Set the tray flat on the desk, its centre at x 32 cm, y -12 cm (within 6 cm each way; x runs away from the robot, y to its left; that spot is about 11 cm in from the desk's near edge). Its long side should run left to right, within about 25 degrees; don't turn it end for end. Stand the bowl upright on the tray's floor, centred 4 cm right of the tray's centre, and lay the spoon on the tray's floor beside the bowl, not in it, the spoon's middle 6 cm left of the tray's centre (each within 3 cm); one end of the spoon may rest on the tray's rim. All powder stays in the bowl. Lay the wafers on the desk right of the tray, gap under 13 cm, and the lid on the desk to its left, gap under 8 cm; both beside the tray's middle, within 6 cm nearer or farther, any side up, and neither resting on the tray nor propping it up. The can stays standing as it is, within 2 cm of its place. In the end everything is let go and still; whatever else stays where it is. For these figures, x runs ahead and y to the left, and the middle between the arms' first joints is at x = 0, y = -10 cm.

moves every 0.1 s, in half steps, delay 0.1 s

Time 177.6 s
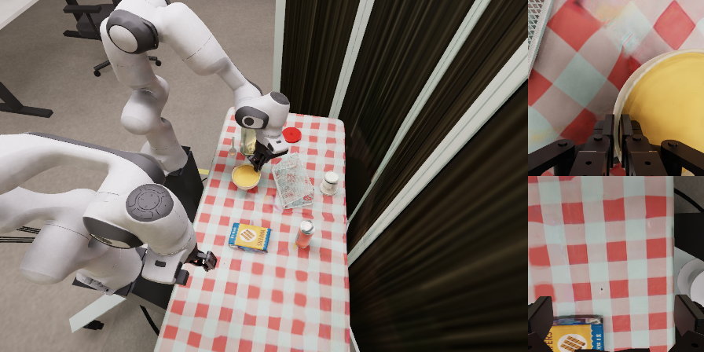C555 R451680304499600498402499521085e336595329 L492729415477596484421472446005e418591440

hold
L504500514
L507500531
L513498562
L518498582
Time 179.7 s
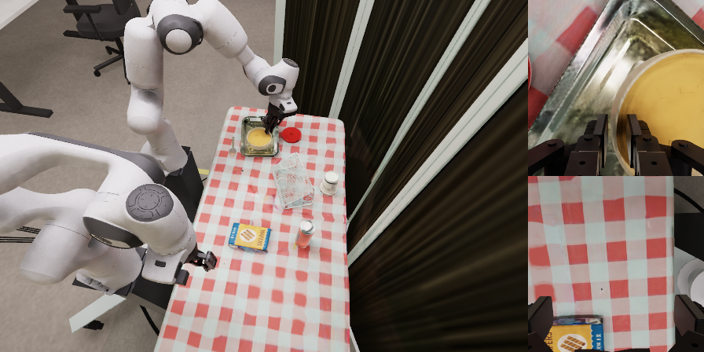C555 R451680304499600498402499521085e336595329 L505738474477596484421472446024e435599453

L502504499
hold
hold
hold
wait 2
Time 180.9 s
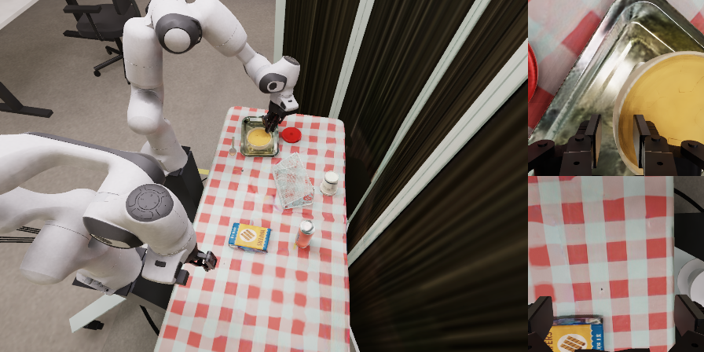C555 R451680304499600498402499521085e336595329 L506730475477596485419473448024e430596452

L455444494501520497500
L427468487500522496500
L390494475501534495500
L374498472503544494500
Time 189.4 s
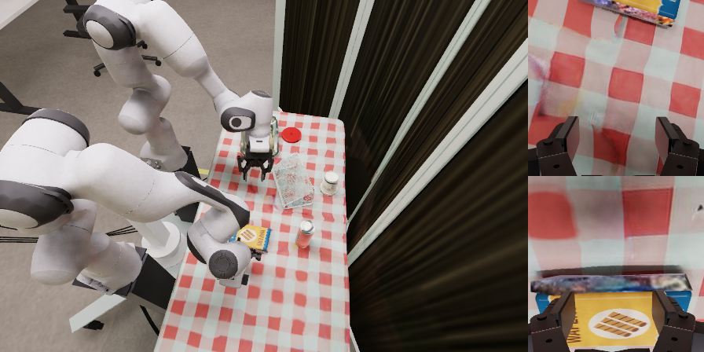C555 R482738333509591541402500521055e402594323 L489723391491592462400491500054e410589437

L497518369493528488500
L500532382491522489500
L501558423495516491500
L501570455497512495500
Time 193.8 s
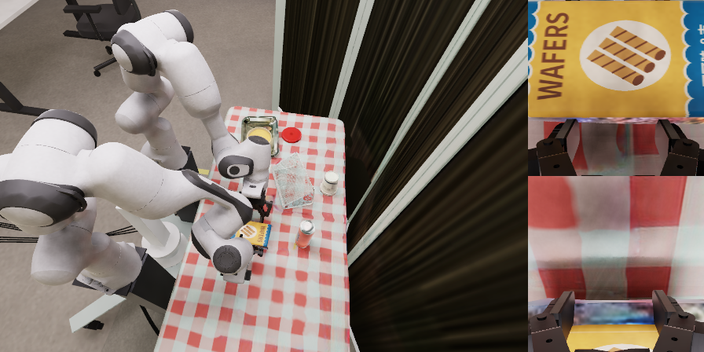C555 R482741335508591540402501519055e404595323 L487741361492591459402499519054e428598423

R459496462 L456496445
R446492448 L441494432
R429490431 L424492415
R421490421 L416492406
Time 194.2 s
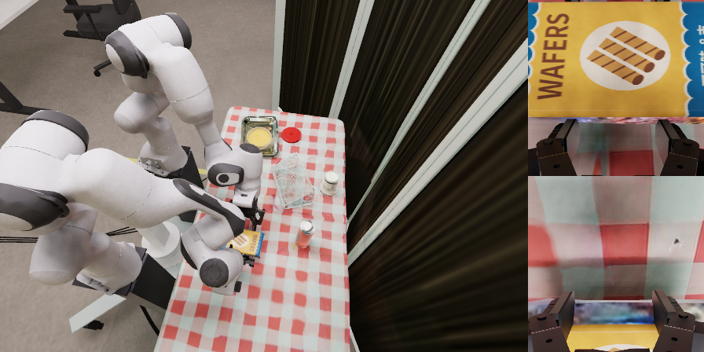C555 R470740322508591540402501519055e397592319 L475740348492591459402499519054e425598419

R418490416 L413492400
R419490418 L413494400
R422494419 L417500403
R423500420 L418504405
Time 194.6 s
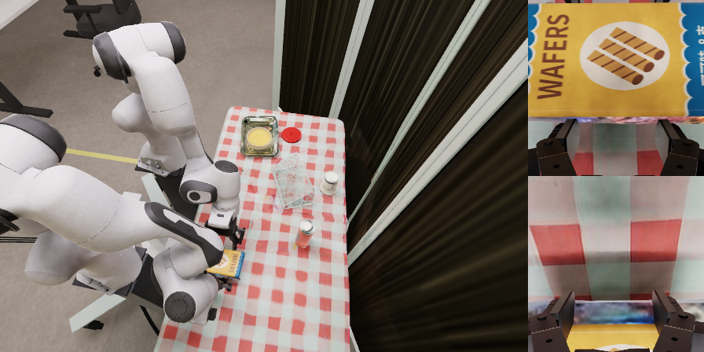C555 R453740303508591540402501519055e390590314 L458740329492591459402500519054e422599412

R437514437 L433520421
R453526451 L447530438
R479534480 L472536465
R493536492 L487532478
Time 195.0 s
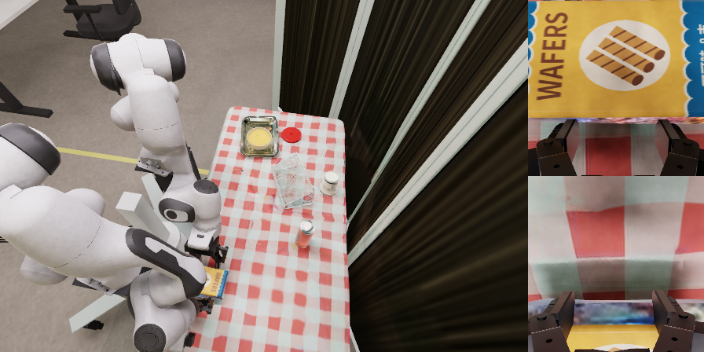C555 R443745294508591541402500519055e390590311 L448746320492591460402499519054e423604405

R503526505 L498522489
R504518507 L499514491
R502506499 L500504500
R499500491 L501498506
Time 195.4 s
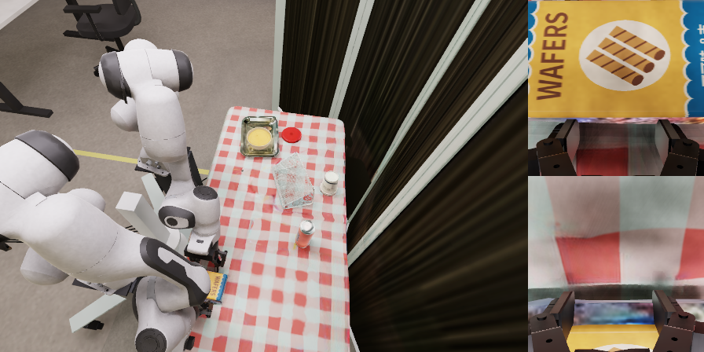C555 R444748293508591541402500518055e395592310 L448749319491591459402499519054e426606404

R498498485 L502496515
R497500479 L503498521
R495502484 L503498517
R496502493 L502500508
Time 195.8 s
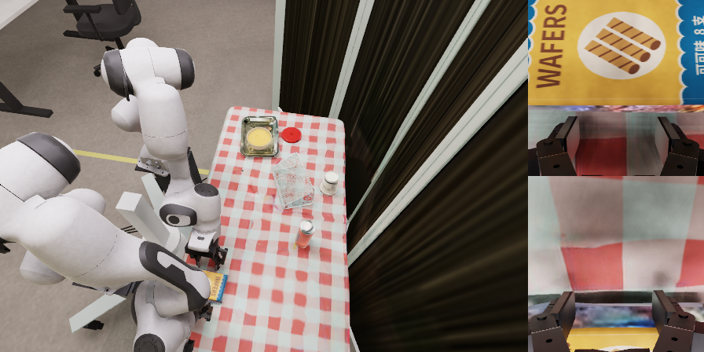C555 R443748291508591541402501519055e395592309 L449749322491591459402499519054e427606405

hold
hold
L504500502
L504500502
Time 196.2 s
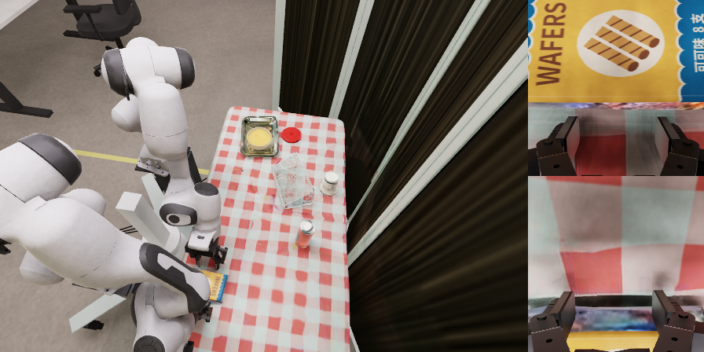C555 R443748291508591541402500518055e395592309 L449749322491591459402499519054e427605405

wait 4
R500478493 L500482504
R501458490 L501464509
R515418470 L505434527501494502490
R525398455 L508418544505488504490
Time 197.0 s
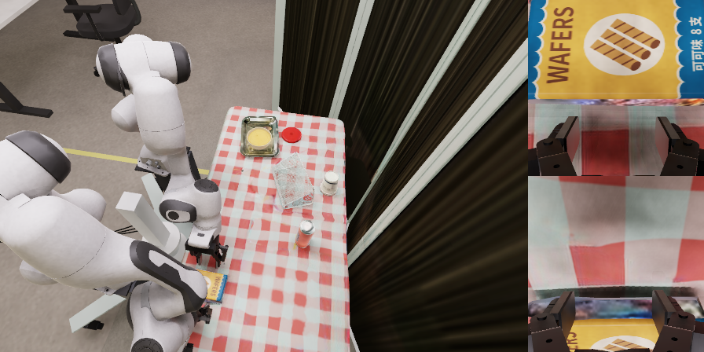C555 R444740288508591541402501518055e388590310 L450742324492591459402499517051e421601410

R536396444501500502530 L514430571506486506493
R539408444501500502530 L515448584507484508500
R530446461501500502527 L527478612508478509500
R521466476501500502518 L532486628511474510500
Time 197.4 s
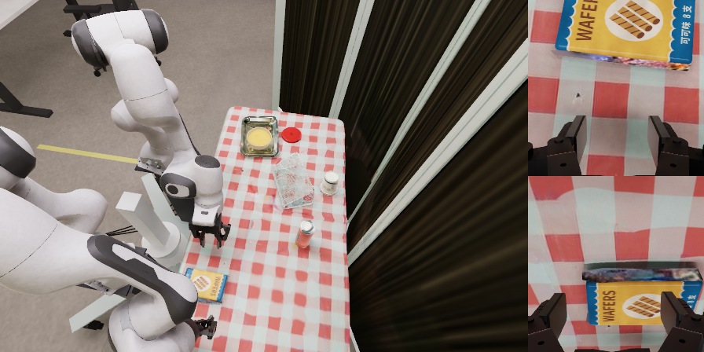C555 R452721277509591541402501519076e377588311 L454731341493592462400494504044e409592422

R506490494501500502510 L533492638512472512500
L531496635512470512500
L533498629512466512500
L534498631512464512500
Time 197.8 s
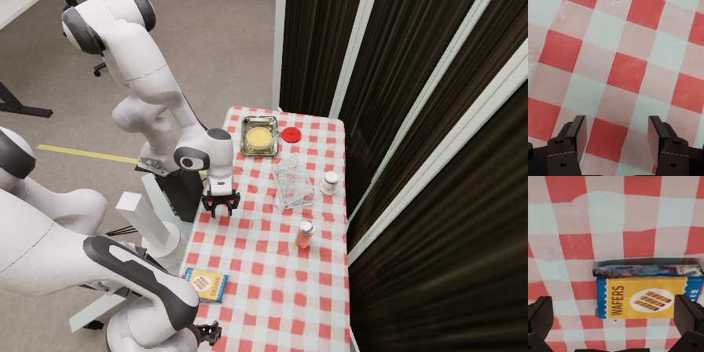C555 R452720276508591542402500519085e377588311 L462730370494594468403487479044e401588433

L533498634513462511500
L534498636512462509500
L533498634512462509500
L533498634513460511500
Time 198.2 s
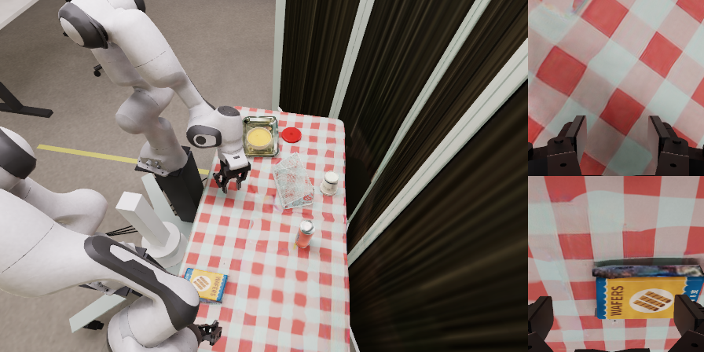C555 R453720276508591542402500519085e377588311 L469730398496597474414483451044e396587439

L535498633513458511500
L535498633514458508500
L535498633513460506500
L535498633513460506500
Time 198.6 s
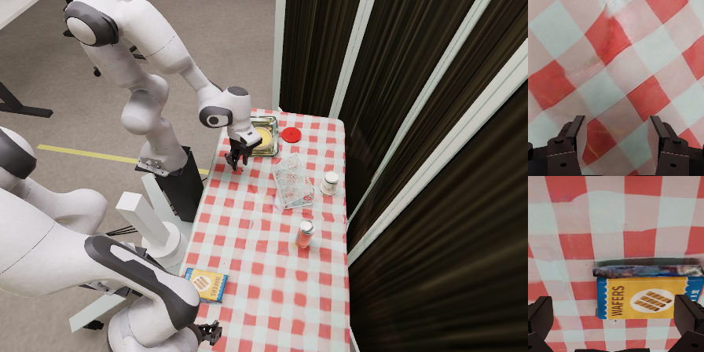C555 R453720276508591542402500519085e377588311 L477730429497599483438485423044e396587443

L536500632512460505500
L537502634512460505500
L539502633512462505500
L539500633511462503500
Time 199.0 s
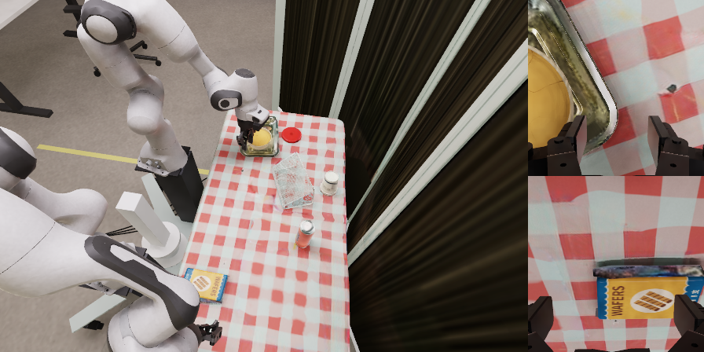C555 R453720276508591542402500519085e377588311 L483730454499599490460490409044e401587445

L539500633509464504500
L536500632508468502500
L537502634508470502500
L537504634507472500500
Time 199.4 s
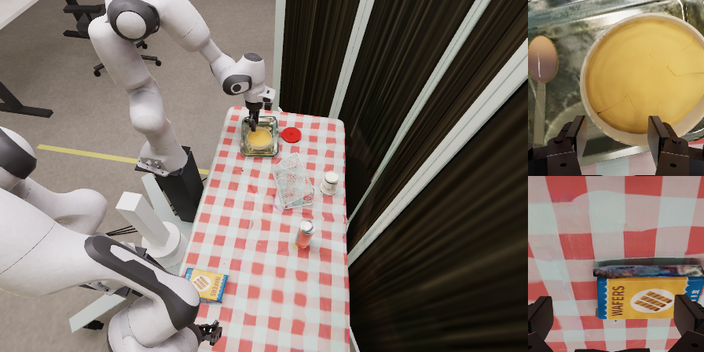C555 R453720276508591542402500519085e377588311 L491729482500600496485496401044e411589451

L534510620507478500500
L532516604505482501500
L525530574503488501500
L519542556503494501500
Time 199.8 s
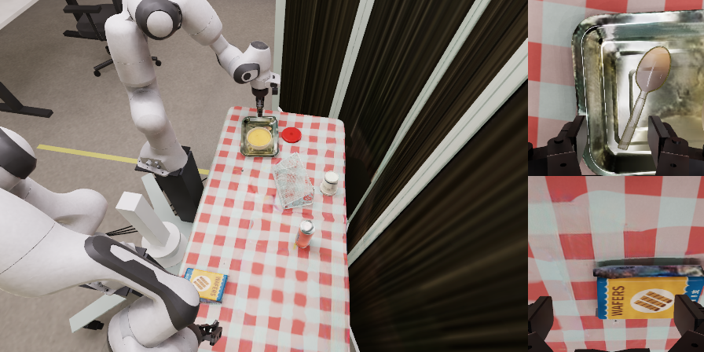C555 R453720276508591542402500519085e377588311 L496733504499600500499500400044e421593458

L511544526
L506536510
L505516501
L503502501
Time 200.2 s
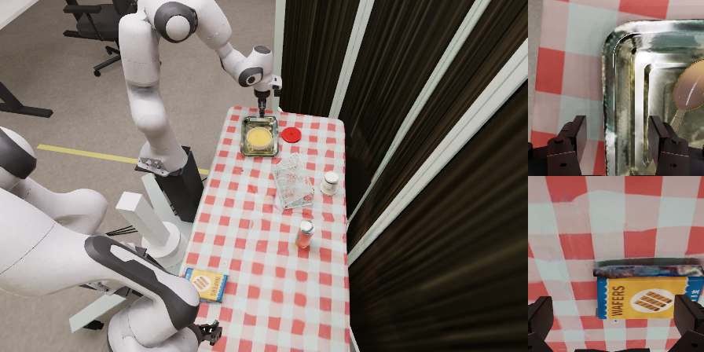C555 R453720276508591542402500519085e377588311 L497740508499600500499500400044e428597461

L503498501
hold
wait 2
L498514501497498499500
L496528500
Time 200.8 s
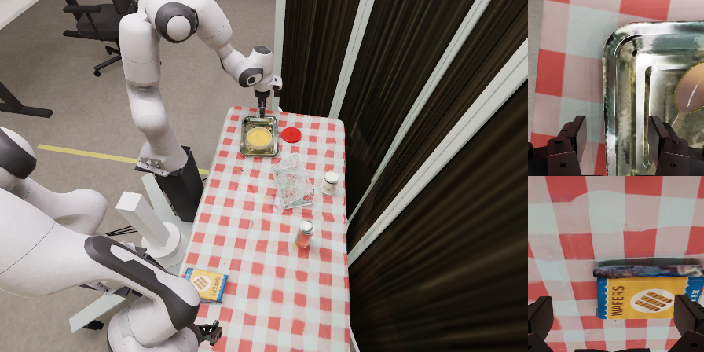C555 R453720276508591542402500519085e377588311 L497741508499600499500499400044e430598462

L497542502500496500500
L501544502
L503532501
L503520501
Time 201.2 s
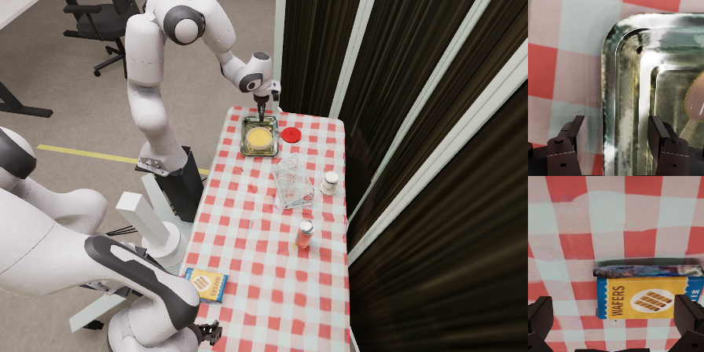C555 R453720276508591542402500519085e377588311 L497749508499600500502500400044e433600464

L503506501500500500460
L503502501500500500460
L503502501500500500460
L501502502500500500468
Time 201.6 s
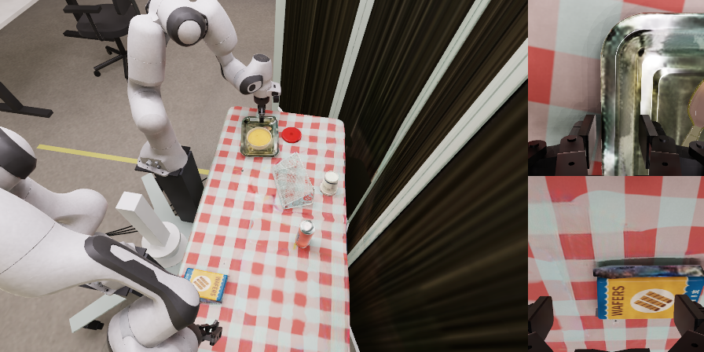C555 R453720276508591542402500519085e377588311 L497749508499600500502500400023e434601464

L501502502500500500477
L501502502500500500478
L501492502500500500478
L501484502
L501478502
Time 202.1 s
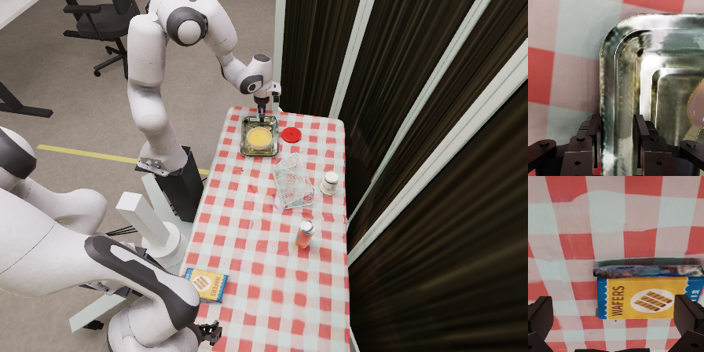C555 R453720276508591542402500519085e377588311 L497748508499600499502499400022e434600464

L498476501
L498486501
L497494499
hold
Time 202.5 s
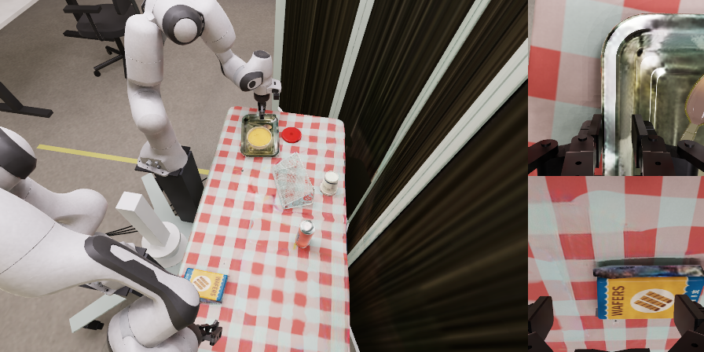C555 R453720276508591542402500519085e377588311 L497745508499600499502499400021e432599463

hold
L488498488
L477498477
L454498450502502499490
L442500434
